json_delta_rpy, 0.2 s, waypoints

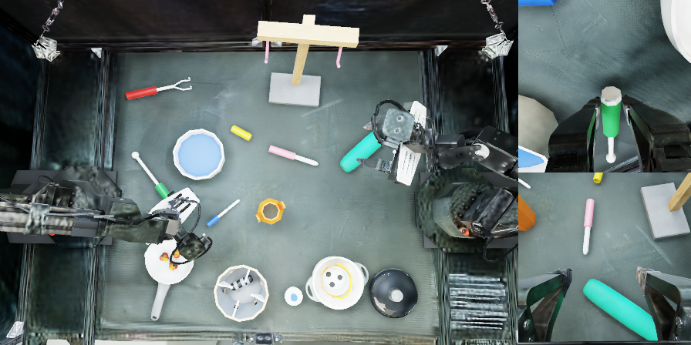R 135 -207 163, 16 62 -76, 97 -25 0, 64. L 9 233 23, 19 14 -97, -65 76 -1, 20. Camera -3 -5 843, 11 3 -99, 1 -100 -3

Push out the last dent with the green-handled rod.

{"right": {"position": {"x": 0.0, "y": -0.1, "z": -0.2}, "grip": 1.00}, "left": {"position": {"x": 1.6, "y": 3.3, "z": -5.5}, "rotation": {"roll": 1.4, "pitch": -0.4, "yaw": 0.5}, "grip": 0.00}}
